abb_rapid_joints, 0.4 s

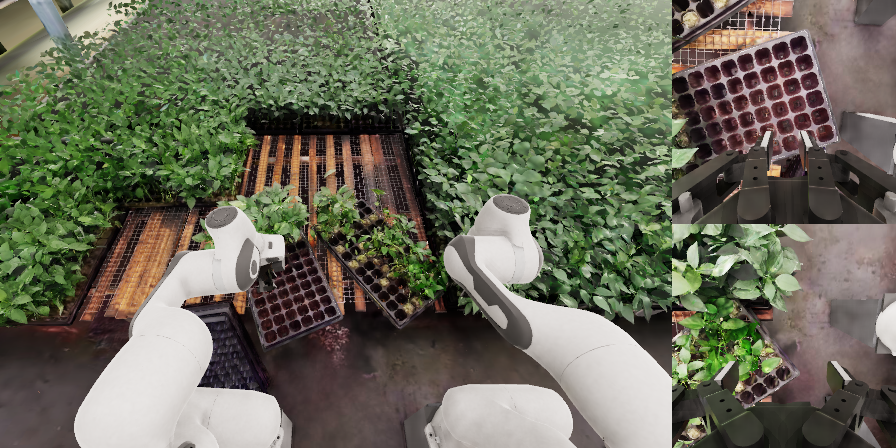R joints -1 -40 1 -153 0 114 45, 334 -305 299, 0 -1 -100, -100 1 0, 85. L joints -4 -37 -1 -157 -11 124 41, 353 239 272, 7 -16 -99, -99 -10 -5, 26. Camera -93 62 1107, 62 -1 -79, -1 -100 1
T_ROB_R: MoveAbsJ [-1.1,-40.1,0.5,-153.4,0.0,113.6,44.7], vmax, fine, tool0;
T_ROB_R: g_MoveTo 84.9;
T_ROB_L: MoveAbsJ [-3.8,-37.1,-1.4,-156.9,-11.2,124.1,40.6], vmax, fine, tool0;
T_ROB_L: g_MoveTo 26.5;

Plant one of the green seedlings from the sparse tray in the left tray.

T_ROB_L: MoveAbsJ [-10.2,-31.8,-1.5,-160.6,-23.6,137.1,39.1], vmax, fine, tool0;
T_ROB_L: g_MoveTo 13.9;
